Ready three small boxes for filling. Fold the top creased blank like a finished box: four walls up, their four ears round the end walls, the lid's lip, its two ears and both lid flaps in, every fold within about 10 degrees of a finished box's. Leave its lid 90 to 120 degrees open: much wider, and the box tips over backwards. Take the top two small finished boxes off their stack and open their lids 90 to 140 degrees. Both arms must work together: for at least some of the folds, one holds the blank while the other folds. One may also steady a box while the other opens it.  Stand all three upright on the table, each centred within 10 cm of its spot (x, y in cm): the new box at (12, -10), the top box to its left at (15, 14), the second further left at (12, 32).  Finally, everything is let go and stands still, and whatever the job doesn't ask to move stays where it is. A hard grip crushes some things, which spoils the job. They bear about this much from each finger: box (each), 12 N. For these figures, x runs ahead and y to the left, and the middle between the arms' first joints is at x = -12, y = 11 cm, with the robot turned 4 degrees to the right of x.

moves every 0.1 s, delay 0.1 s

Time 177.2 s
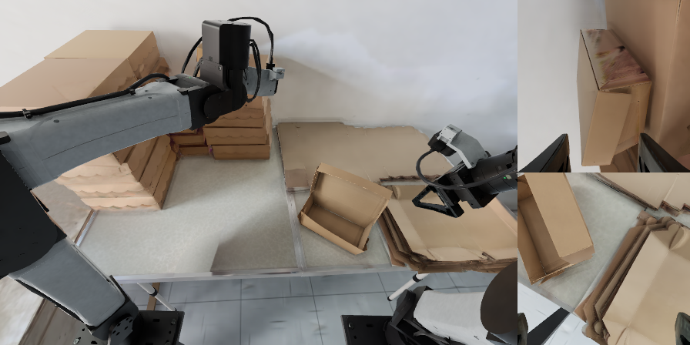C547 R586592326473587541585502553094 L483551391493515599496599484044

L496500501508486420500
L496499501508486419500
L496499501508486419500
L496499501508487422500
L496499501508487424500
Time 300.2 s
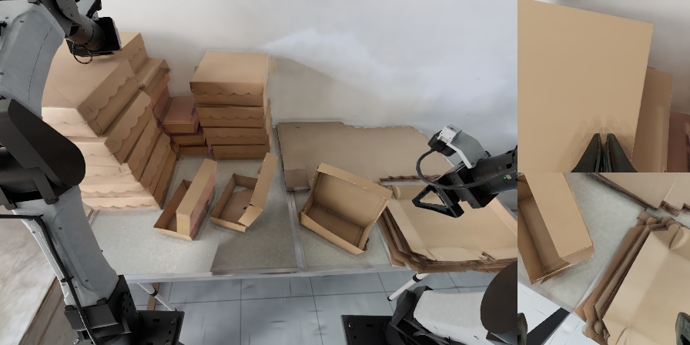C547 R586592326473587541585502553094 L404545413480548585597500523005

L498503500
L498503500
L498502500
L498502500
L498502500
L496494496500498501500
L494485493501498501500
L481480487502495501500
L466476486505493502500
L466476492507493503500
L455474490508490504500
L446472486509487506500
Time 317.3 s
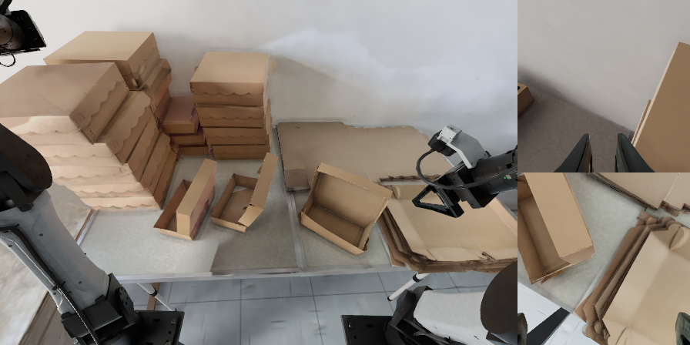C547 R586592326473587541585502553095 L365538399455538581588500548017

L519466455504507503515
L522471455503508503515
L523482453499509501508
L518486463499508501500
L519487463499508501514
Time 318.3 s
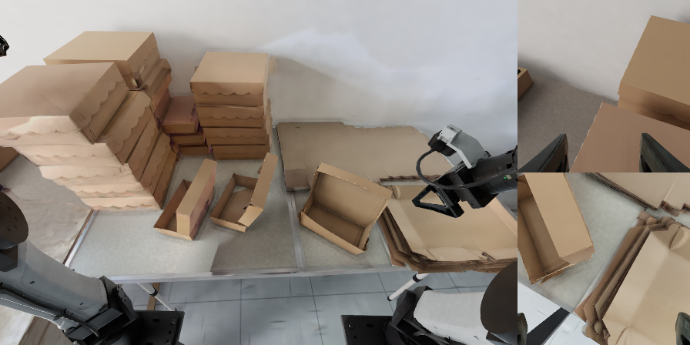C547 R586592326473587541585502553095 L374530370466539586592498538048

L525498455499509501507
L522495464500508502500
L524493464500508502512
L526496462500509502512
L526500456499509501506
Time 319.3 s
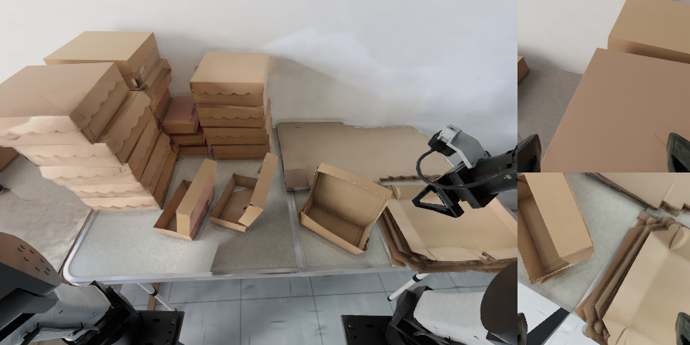C547 R586592326473587541585502553095 L382530342474540588596498529080

L531508474499514500505
L530519477498517500505
L524533482496518499500
L524537491496520499500
L523525498498518501500
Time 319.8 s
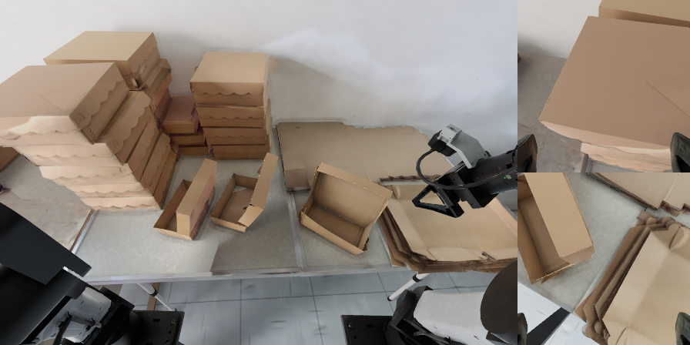C547 R586592326473587541585502553095 L386537331483544588598497520084

L519518499500514502500
L516515499501511502500
L514516499500510501500
L514510499501508502500
L513505500502506502500
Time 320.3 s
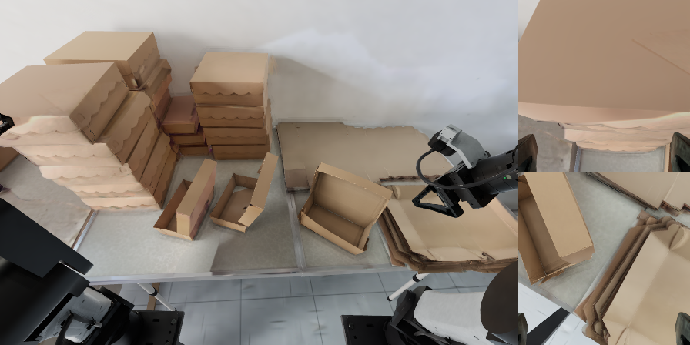C547 R586592326473587541585502553095 L388548331495549587600497508084

L513504500502505502500
L512502501503504502500
L511500501503504503500
L511501501503504503500
L510501502502504503500
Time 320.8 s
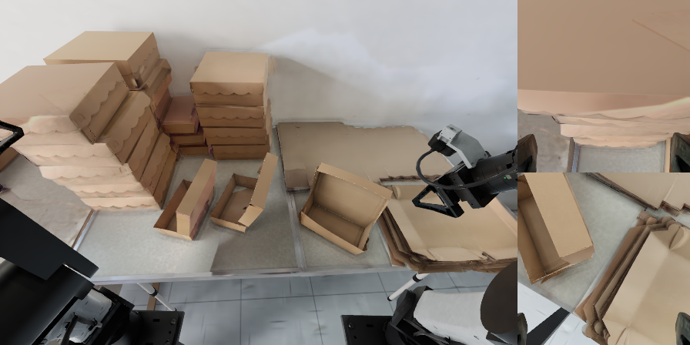C547 R586592326473587541585502553095 L389553331496550587600496506084

L510499501502503502500
L510496500502503502500
L509494499502502502500
L509495499502502502500
L510495499502502502500
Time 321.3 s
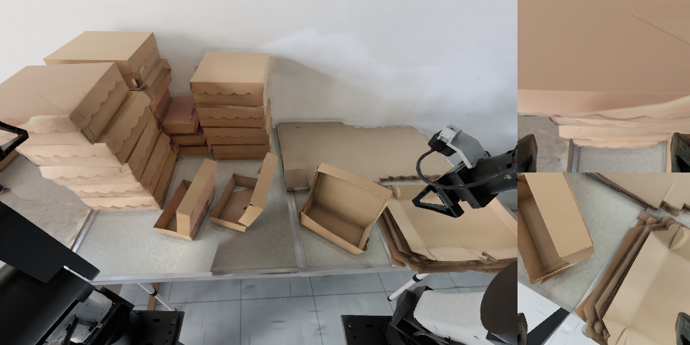C547 R586592326473587541585502553095 L389554332497549587600497505084

L510495498502502502500
L509495498
L506497499
L503499500
L502500501
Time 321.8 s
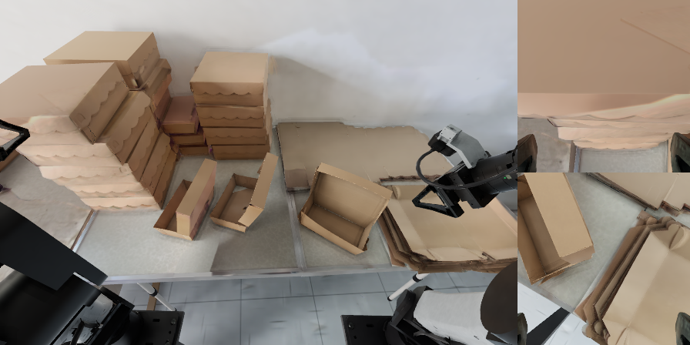C547 R586592326473587541585502553095 L390553331496548588600500504084

L502500501
hold
hold
hold
hold
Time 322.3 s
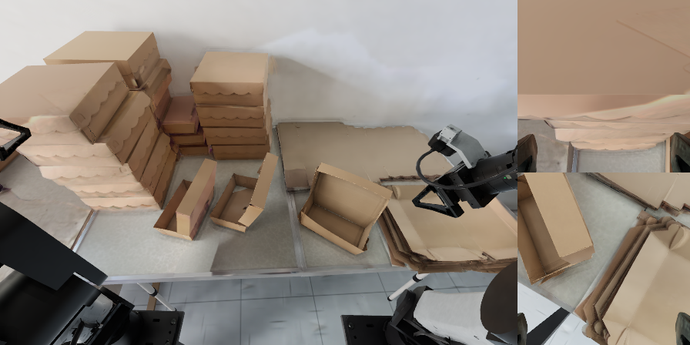C547 R586592326473587541585502553095 L391553332498548588600499503084

hold
L499502505500502500500
L499504510500503500500
L499505513500504500500
L497504513
L495501512500501501500
L495500511500500501500
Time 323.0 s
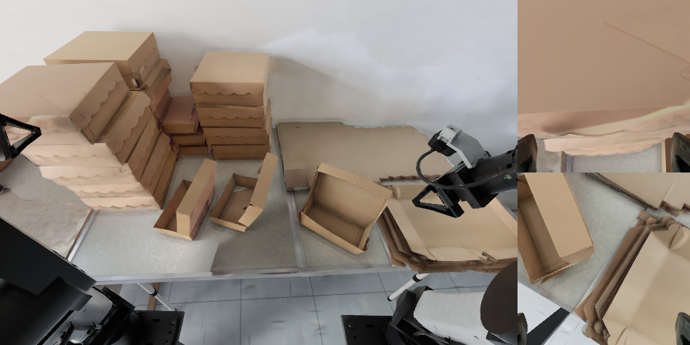C547 R586592326473587541585502553095 L393554336504548588600498496084

L495500511500500501500
L494499511
L494499510499499501500
L493500510
L493500507499498501500
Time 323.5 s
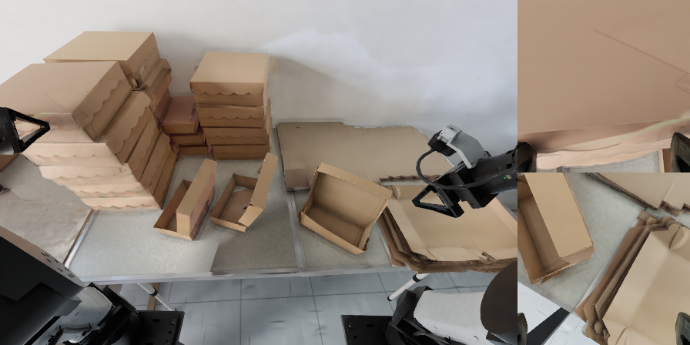C547 R586592326473587541585502553095 L394555340509547588600497491084

L493497507500498503500
L493496507500498503500
L493497507500498503500
L493497505500497502500
L492496503500497503500
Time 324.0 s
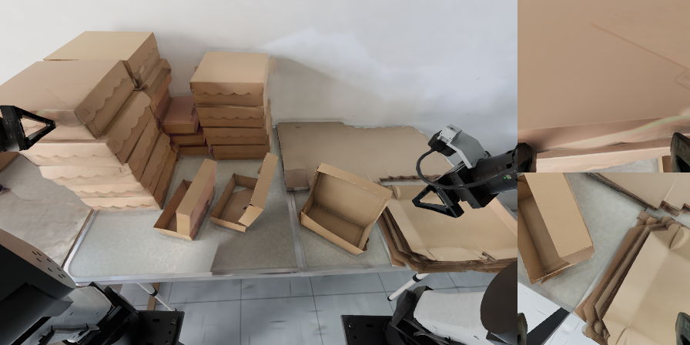C547 R586592326473587541585502553095 L394556343511548587599496489084

L493496502500496503500
L493496501500496503500
L493496501500496502500
L493496500500497502500
L494497500500497502500
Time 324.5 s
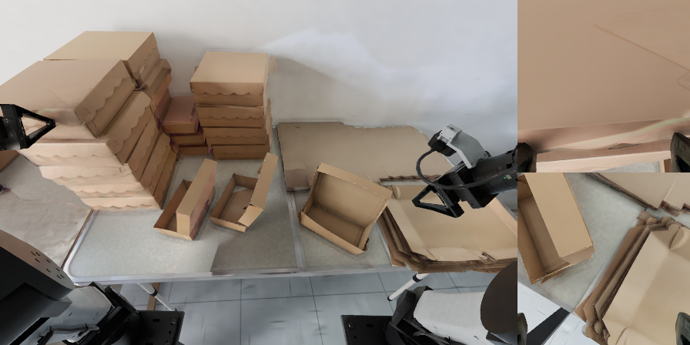C547 R586592326473587541585502553095 L394555343510548587599497490084

L495497500
L497497500
L498497500
L500498500
hold
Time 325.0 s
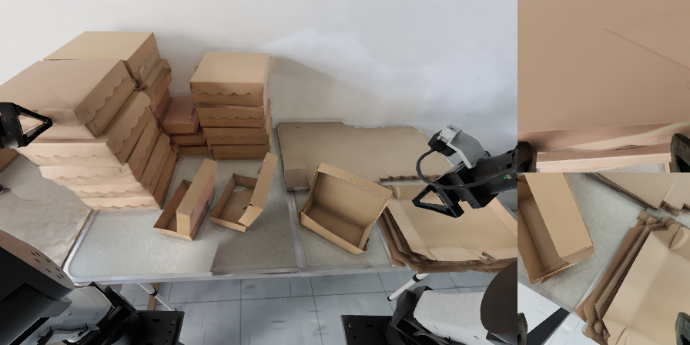C547 R586592326473587541585502553095 L392555343508548587600498492084

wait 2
L501500501
L501500503
L502500504500501500500
L502501505
L502501496
L501500488
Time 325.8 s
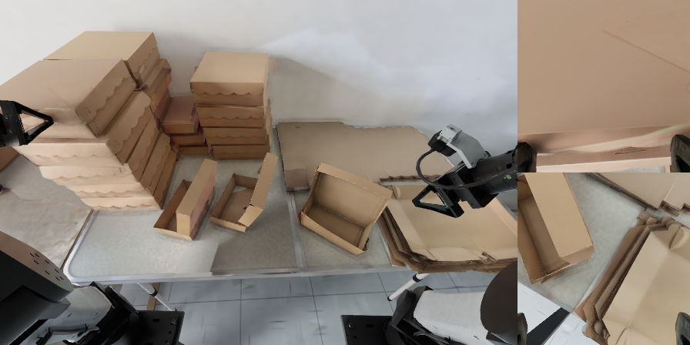C547 R586592326473587541585502553095 L393554344508548588600499492084

L505500478500499500500
L510498472500498500500
L516497475501499500500
L518498479501499499500
L516502483500499497500
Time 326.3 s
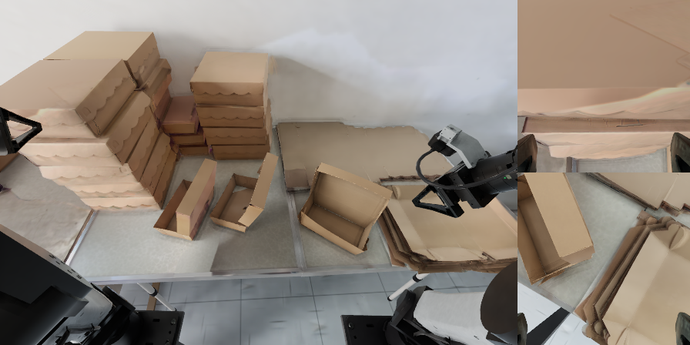C547 R586592326473587541585502553095 L392553337501548588600501498084

L513506486500499496500
L511508488499499496500
L511507490500500496500
L510506491500500496500
L509506491500500497500
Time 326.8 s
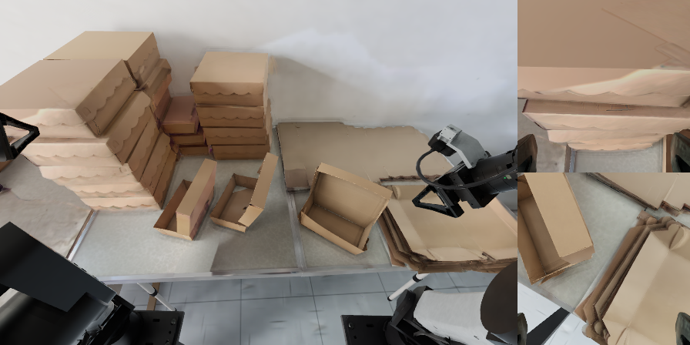C547 R586592326473587541585502553095 L395552331496548588600502503084

L510506491500500497500
L509506493500501497500
L508506496500502496500
L507506498500503496500
L506506499500503496500
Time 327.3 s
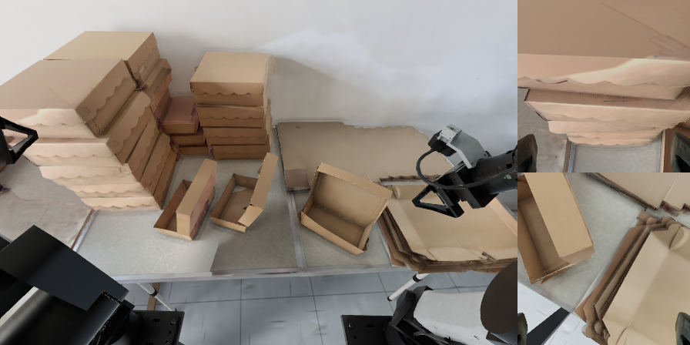C547 R586592326473587541585502553095 L396552329494548587600501506084

L505505500500502497500
L504505500501502497500
L504504500501502497500
L503503500
L502501500
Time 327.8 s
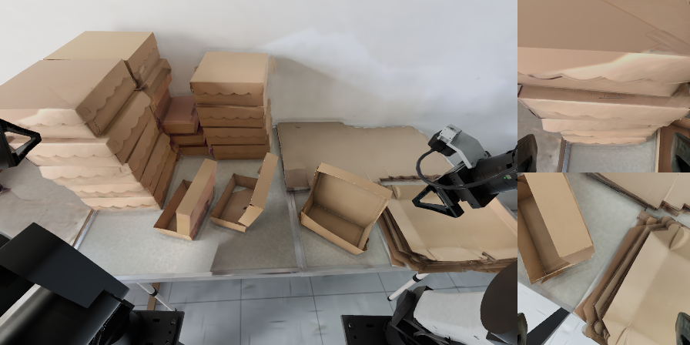C547 R586592326473587541585502553095 L397553329497548588600499505084

hold
hold
hold
hold
hold
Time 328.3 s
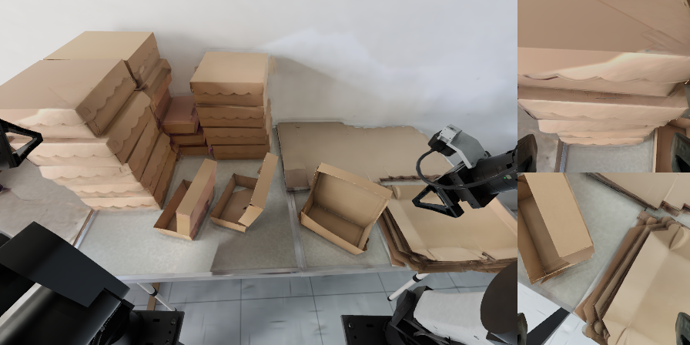C547 R586592326473587541585502553095 L398553329498548588600498504084

hold
hold
hold
hold
hold
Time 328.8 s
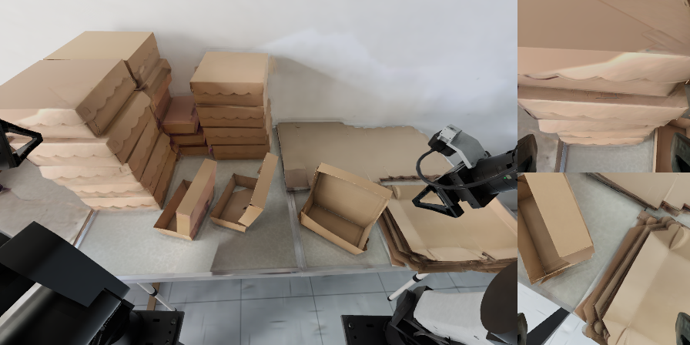C547 R586592326473587541585502553095 L398553329498548588600498504084

hold
hold
hold
hold
hold
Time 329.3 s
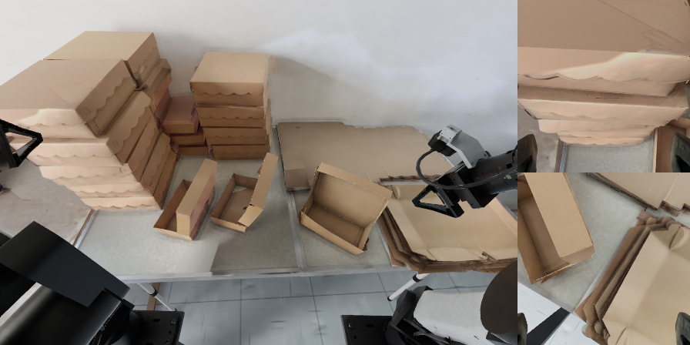C547 R586592326473587541585502553095 L398553329498548588600498504084

done
